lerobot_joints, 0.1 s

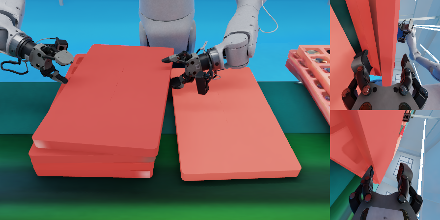R joints -90 -28 79 -84 -144 19 -62, 361 -287 150, 30 87 -38, -1 40 92, 70. L joints 92 -71 -70 -90 -1 -15 -56, 287 14 99, 19 -95 -23, -3 -24 97, 83. Camera 1075 10 602, -76 0 -64, 0 100 0
{"right_j1.pos": -89.7, "right_j2.pos": -27.8, "right_j3.pos": 78.6, "right_j4.pos": -84.4, "right_j5.pos": -144.1, "right_j6.pos": 18.8, "right_j7.pos": -61.9, "right_grip.pos": 58, "left_j1.pos": 92.1, "left_j2.pos": -71.1, "left_j3.pos": -70.1, "left_j4.pos": -90.5, "left_j5.pos": -1.5, "left_j6.pos": -14.9, "left_j7.pos": -56.4, "left_grip.pos": 69}

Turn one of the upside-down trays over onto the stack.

{"right_j1.pos": -90.0, "right_j2.pos": -28.2, "right_j3.pos": 78.2, "right_j4.pos": -85.7, "right_j5.pos": -144.5, "right_j6.pos": 17.9, "right_j7.pos": -61.0, "right_grip.pos": 58, "left_j1.pos": 91.8, "left_j2.pos": -71.4, "left_j3.pos": -69.8, "left_j4.pos": -90.2, "left_j5.pos": -1.0, "left_j6.pos": -14.8, "left_j7.pos": -56.1, "left_grip.pos": 68}
